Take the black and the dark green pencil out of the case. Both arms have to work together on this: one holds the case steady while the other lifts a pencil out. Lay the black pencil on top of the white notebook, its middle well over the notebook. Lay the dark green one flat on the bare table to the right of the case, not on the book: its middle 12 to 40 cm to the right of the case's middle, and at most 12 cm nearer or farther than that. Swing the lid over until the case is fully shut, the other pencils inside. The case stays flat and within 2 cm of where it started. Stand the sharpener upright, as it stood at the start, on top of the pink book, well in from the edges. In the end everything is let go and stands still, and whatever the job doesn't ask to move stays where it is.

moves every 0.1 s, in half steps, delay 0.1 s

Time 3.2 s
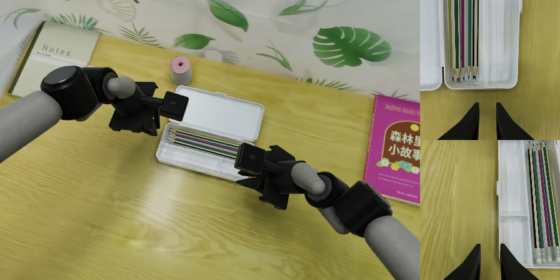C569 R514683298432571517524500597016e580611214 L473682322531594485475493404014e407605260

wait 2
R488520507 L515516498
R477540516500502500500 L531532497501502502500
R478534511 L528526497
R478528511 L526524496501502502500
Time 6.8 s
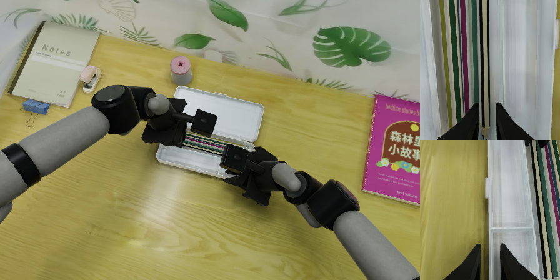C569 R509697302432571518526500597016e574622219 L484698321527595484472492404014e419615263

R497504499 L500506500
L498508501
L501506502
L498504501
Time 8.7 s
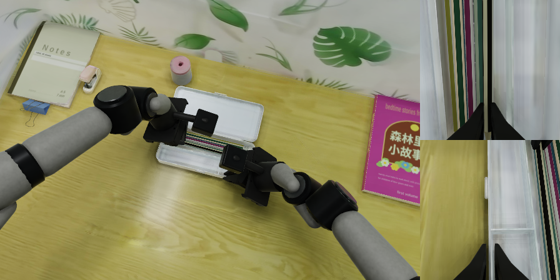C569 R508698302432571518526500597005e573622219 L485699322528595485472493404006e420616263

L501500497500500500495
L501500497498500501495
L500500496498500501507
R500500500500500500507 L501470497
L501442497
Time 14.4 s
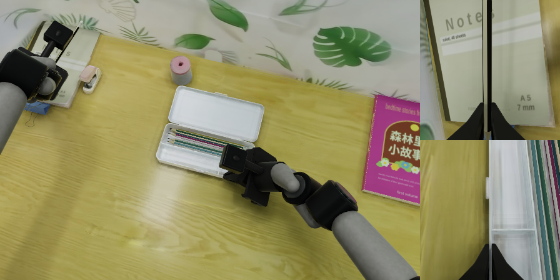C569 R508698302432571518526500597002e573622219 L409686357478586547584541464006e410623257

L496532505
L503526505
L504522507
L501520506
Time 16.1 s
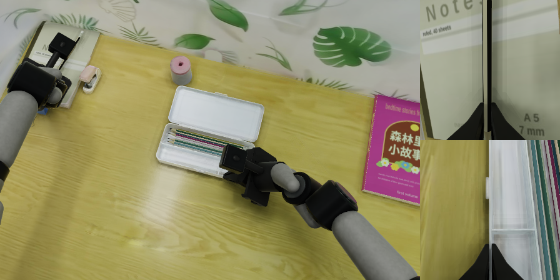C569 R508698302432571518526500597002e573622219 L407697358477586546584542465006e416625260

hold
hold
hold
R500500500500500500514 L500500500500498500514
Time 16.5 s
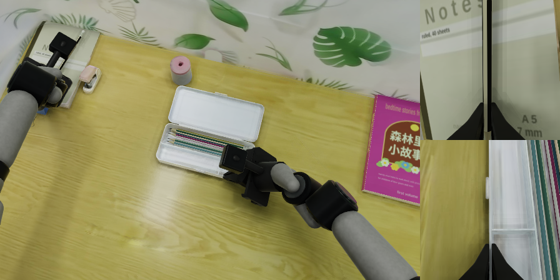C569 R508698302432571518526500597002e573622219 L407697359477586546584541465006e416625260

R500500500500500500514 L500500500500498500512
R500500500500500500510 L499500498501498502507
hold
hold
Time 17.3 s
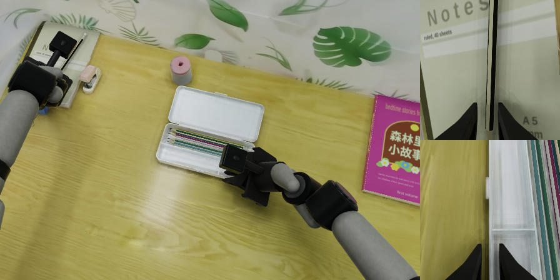C569 R508698302432571518526500597014e574622219 L408696358477586546585541466017e416626259

R503450512499500491500 L536434462501500495500
R505468520500502481500 L537468457504498491500
R502486515500500484500 L529502459499498491500
R495490515501500483500 L537516457497498490500
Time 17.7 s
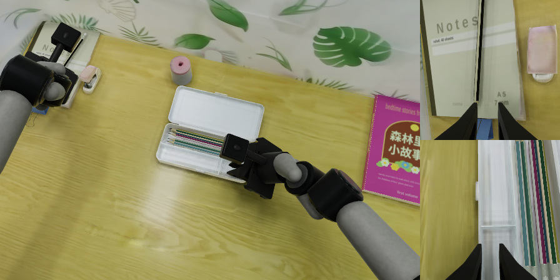C569 R510691304438576518527500596014e575617221 L418684353482585549587537467017e409630253

R500494519501502478500 L548508459500498488500
R497492523502500476500 L563502462505498485500
R497490525503500475500 L570510458501498483500
R498490527503502475500 L567516452500498484500
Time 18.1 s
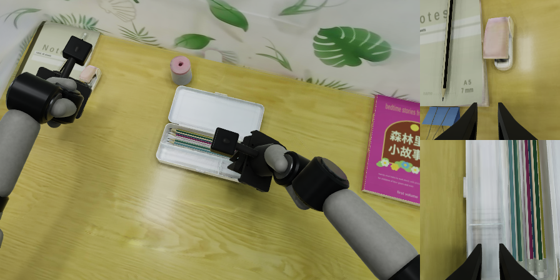C569 R511691307450585518528496596014e573615225 L427685345488586550590531469017e411638247

R502494527502502476500 L565508456502498485500
R503496528501502474500 L566506458502498485500
R503494528501502474500 L565508456501498483500e552554459
R499494526501500474500 L567506457501498483500e557552456
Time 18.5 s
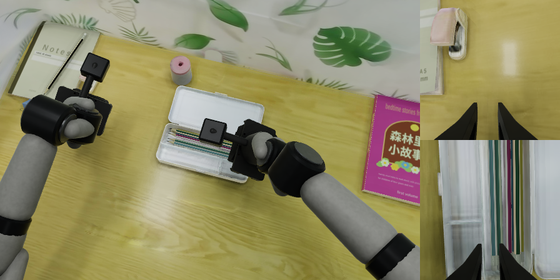C569 R512690313467592520528490595014e568613231 L439686337495585552593523471017e417648240

R501494521499500475500 L570508458502498480500
R500496516499500475500 L570508458501498483500
R498496515499502475500 L561506458503498486500
R498504515499500482500 L566504458503498482500
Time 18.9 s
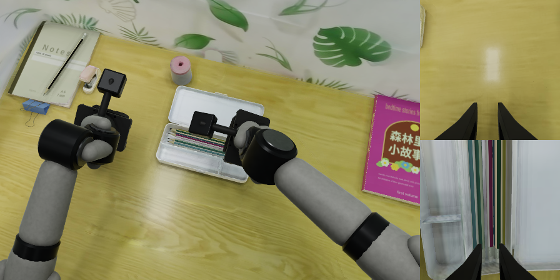C569 R513690317484597520527485595014e562610238 L452686329505584554596512473017e427656232

R496508516499498491500 L566506458503498477500e558532446
R502510511499500494500 L551504469503498482500e553524456
R501518502 L550510474502500487500
R499522498 L541514480
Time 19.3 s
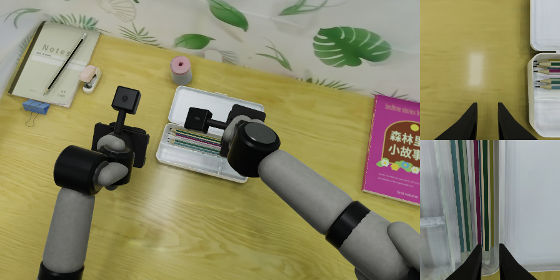C569 R514691320491597520527483595014e558610241 L462688322513582555597501475017e436661223

R495522496 L537510484
R497518495 L521506492
R497510495 L514508496
R496506498 L514512496
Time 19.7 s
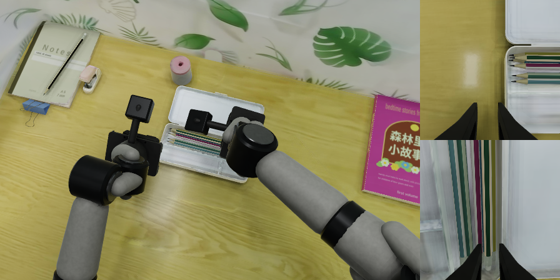C569 R514694320492598520527483595014e557611242 L468689320514582556597500475017e440662220

R496506498 L517516494e523504488
R496504498 L514516496e524502490
R498504497 L520512495
R500504496 L519510496
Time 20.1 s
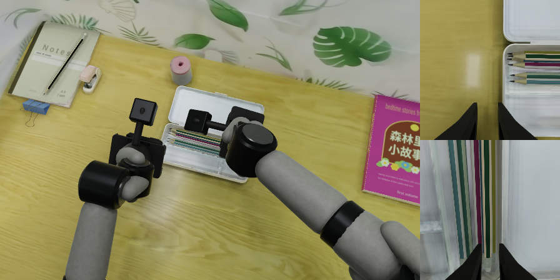C569 R513694320492598520527483595014e557611242 L469691319513582556597501475017e443663218

R498504497 L512510497
L512510497
L512510497
L508506498
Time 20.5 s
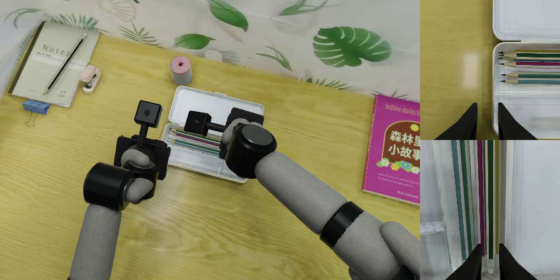C569 R513695319492598519527484595014e557612242 L471693319514582556597500475017e444663218

L503504498
L503502498
L504502500e511500498
L504502500
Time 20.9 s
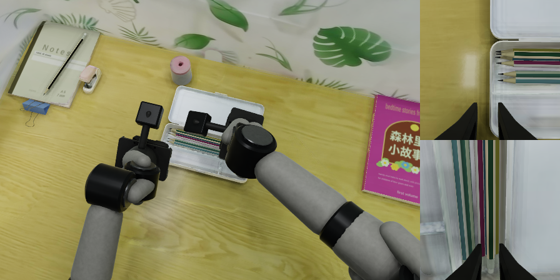C569 R513695319492598519527484595014e557612242 L471693318513582556597501475017e444663218

L508502498
L503500498
hold
hold
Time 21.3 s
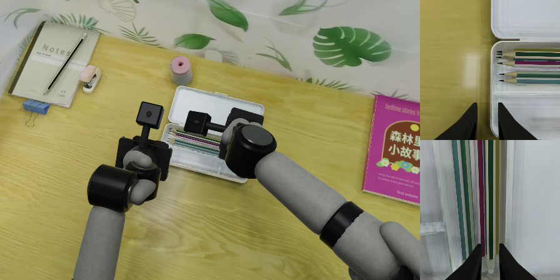C569 R513695319492598519527484595014e557612242 L472693318513582556597501475017e445663217

R501510502 L504506502
R501520502 L503508505
R502522499 L506510506500502500500
R500514500 L503508505
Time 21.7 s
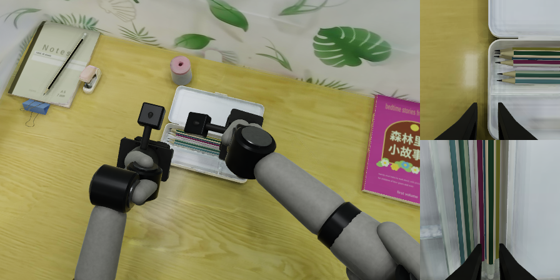C569 R513697319492598519526484595014e556613242 L472695318514582556597501475017e445663217

R499506503 L502510503
R499504503 L499510503
R501506502 L498512501
R503504501 L497508502
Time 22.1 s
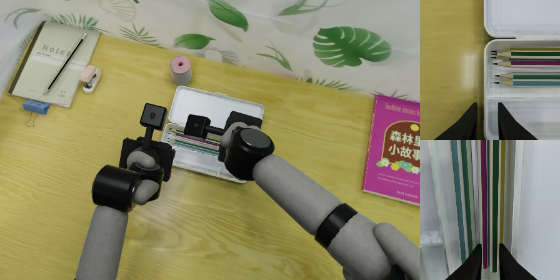C569 R513699319492598519526484595014e555614242 L473696319515582556597500474017e445663217

R503506501 L496506500
R501508502 L497504502
R503508501 L497502502
L496502500
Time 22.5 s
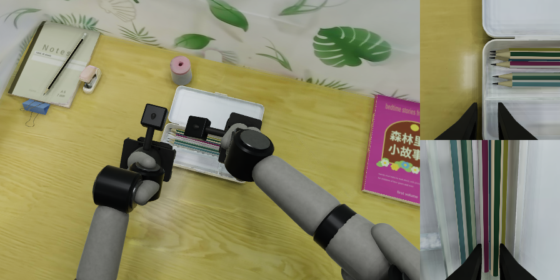C569 R513700319492598519526484595014e555614242 L473697319515582556597500474017e445663217

hold
hold
hold
R502500503 L497500502
R501498506 L495500503
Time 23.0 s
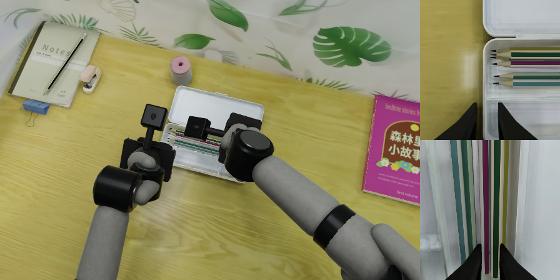C569 R513700319492598519526484595014e555615242 L473697319515582556596500474017e445663217

R503498505 L495500503
L496500500
hold
hold
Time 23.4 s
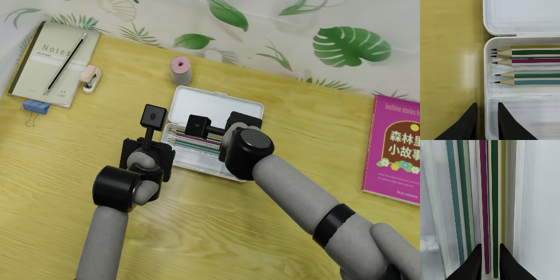C569 R513700320492598520526483595014e555615242 L473697319515582556596500473017e445663217

hold
R501496502 L498498501500500500495
R501492502 L498500501500500500495
R501494502500500500496 L498500501500500500495
R500494504 L500500500500500500495
R498496504 L500500500500500500495
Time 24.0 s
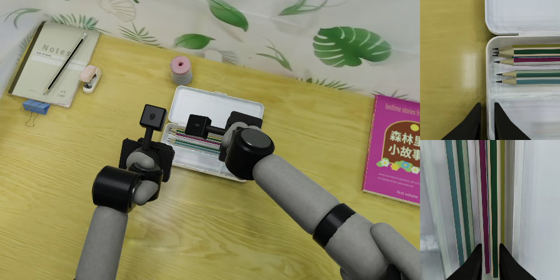C569 R513700320492598520527483595013e555615242 L473698319515582556596501474009e445663217

R499500503 L500500500500500500495
hold
R499502503
hold
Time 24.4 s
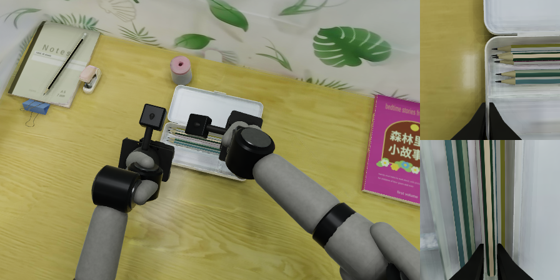C569 R514700321492598520527483595011e555615242 L472697319515582556596501474003e445663217

L502500499500500500507
hold
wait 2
R501498497500500500495
R500496496500500500495
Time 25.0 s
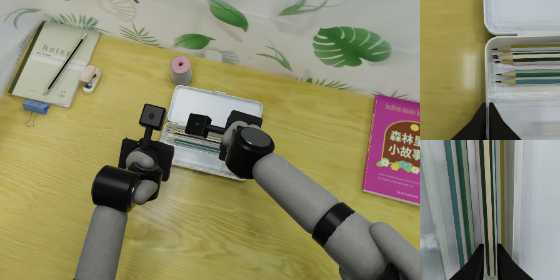C569 R513700321492598520526483595010e554615242 L472697319515582556596501474002e445663217

R497496495500500500495
R498500497500500500495
R498500497500500500495
hold
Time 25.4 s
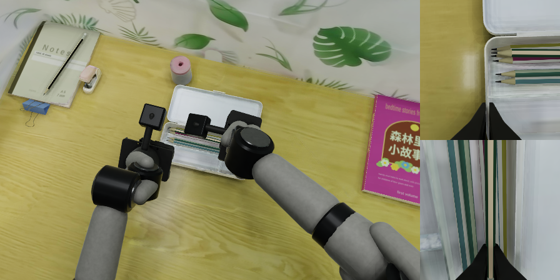C569 R513700321491598520526483595005e555615242 L472697319515582556597501474003e445663217

hold
R501500497500500500507
hold
hold
hold
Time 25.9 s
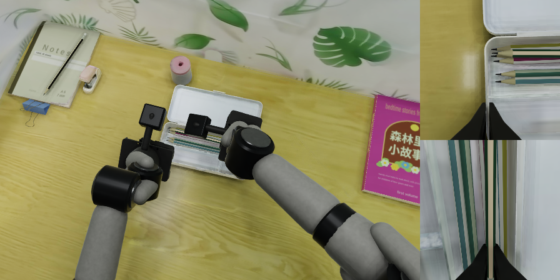C569 R513700320491598520526483595005e555615242 L472697319515582556597501474003e445663217

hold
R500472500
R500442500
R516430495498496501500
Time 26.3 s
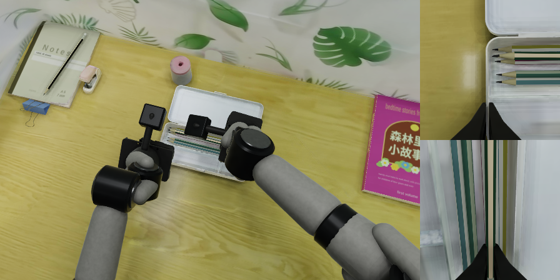C569 R513698320492598520527483595005e556613241 L472697319515582556597501474002e445663217

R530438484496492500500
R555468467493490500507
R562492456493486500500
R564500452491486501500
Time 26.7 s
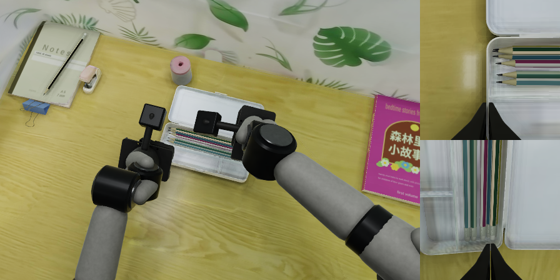C569 R519688316490598518521484597000e563606239 L472697319515582556597501474002e445663217

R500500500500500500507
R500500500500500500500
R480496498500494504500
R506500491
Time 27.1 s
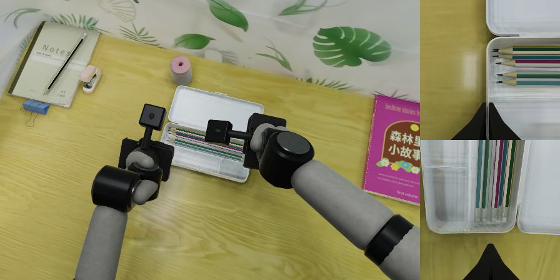C569 R522688313489598516517486597000e567604236 L472697319515582556597501474002e445663217

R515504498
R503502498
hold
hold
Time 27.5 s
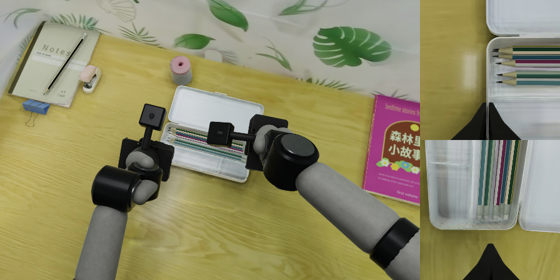C569 R524688312489598516517486598000e567604235 L472697319515582556597501474002e445663217

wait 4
R483510515506506494514
R470520528511510491511
R463516524511506495507
R465512519510506497500
R483512522512510493500
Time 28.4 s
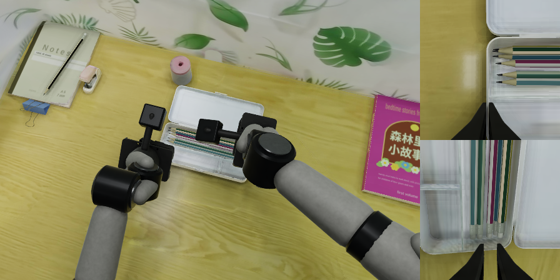C569 R519691315494598520522482596011e563607238 L472697319515582556597501474002e445663217

R483514522512510493500
R479508512508504498500
R488506512
R496508512
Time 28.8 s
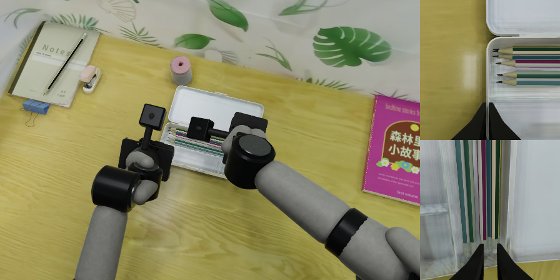C569 R516693318498597524525477594011e559611240 L472697319515582556597501474002e445663217

R497512511
R494506509
R492502510
R497504511
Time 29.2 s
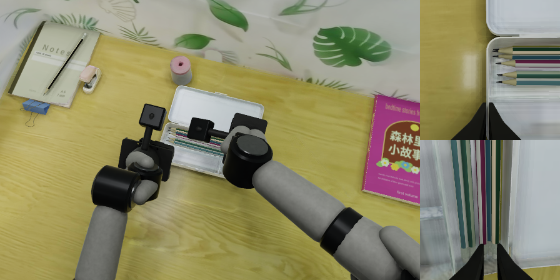C569 R517696318499597524526477594011e558612241 L472697319515582556597501474002e445663217

R499508510
R498510508
R496506509
R496500509
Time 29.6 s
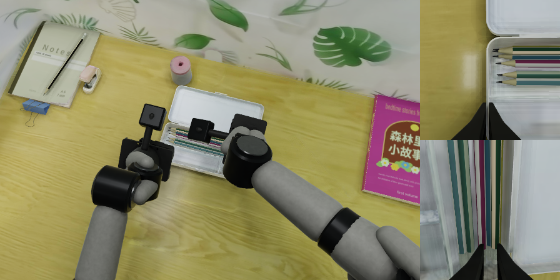C569 R517698319500597524526477594011e557613241 L472697319515582556597501474002e445663217

R496496509
R498496508
R498496508
R498496508
R499498505
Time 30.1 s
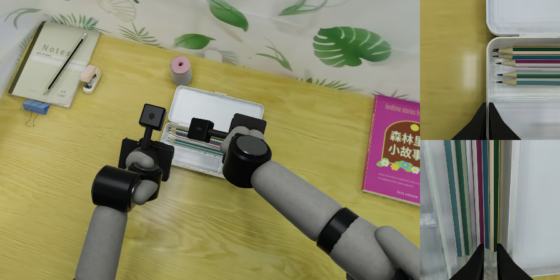C569 R517698319499597525526476594011e557613241 L472697319515581556597501474002e445663217

hold
hold
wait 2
R497502502
R496504505501498502500
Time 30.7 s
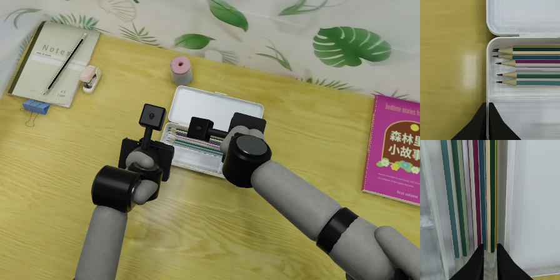C569 R517697320499597526526475593011e557614241 L472697319515581556597501474002e445663217

R491506505
R495508503502498503500
R497504502
hold
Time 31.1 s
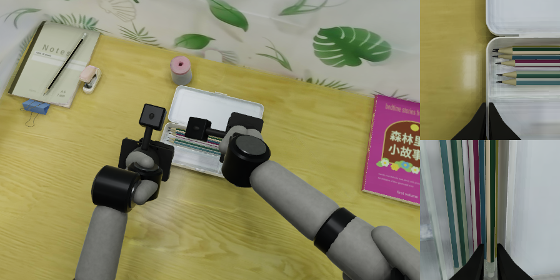C569 R515699321497596526525475594011e556614241 L472697319515581556597501474002e445663217

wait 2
R501502502
R501506502
R501508502
R505510501
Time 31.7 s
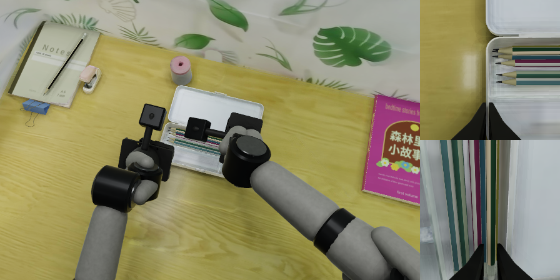C569 R515699321497596527525475594011e556615241 L472697319515581556597501474002e445663217

R504506502
R501504502
R503504501
R503504501
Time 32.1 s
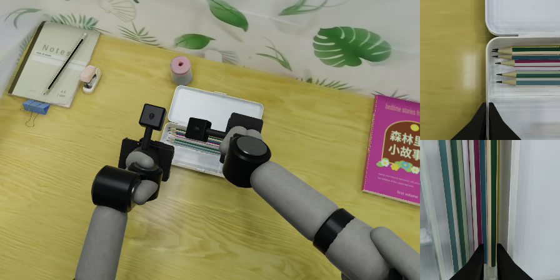C569 R515700321497596527525475594011e556615241 L472697319515581556597501474002e445663217

R503504501
hold
R503504501
R503502501
R503502501
R502502503
R504502502
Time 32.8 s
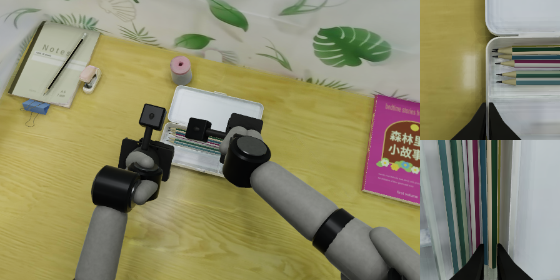C569 R515700321497596527525475594011e555615241 L472697319515581556597501474002e445663217

R503504501
hold
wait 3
R502502499500500500495
R502502499500500500495
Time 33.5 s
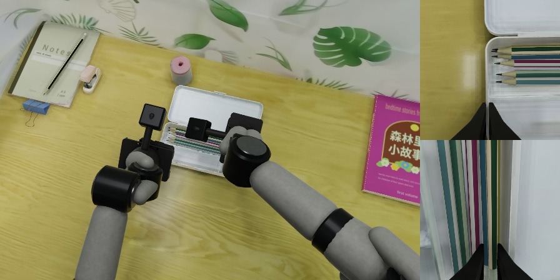C569 R515700321497596527525475594010e555616241 L472697319515581556597501474002e445663217

R501502497500500500495
R498502497500500500495
R498502497500500500495
R498502497500500500495
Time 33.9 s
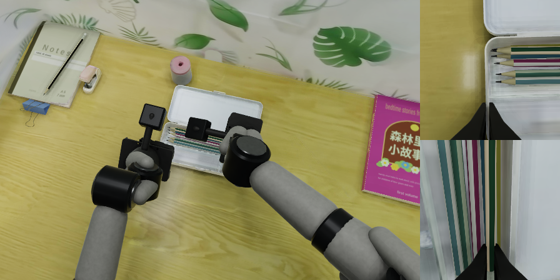C569 R515700321497596527525474593006e555616241 L472697319515581556597501474002e445663217

R498502497500500500495
R498502497500500500495
R498500497500500500507
R497500495
R497502495
R500502496
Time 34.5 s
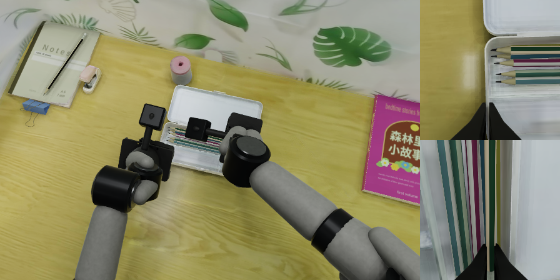C569 R515700322497596528525474593006e555616241 L472697319515581556597501474002e445663217

R498494497
R497486495
R501482495
R500478496
R496482498
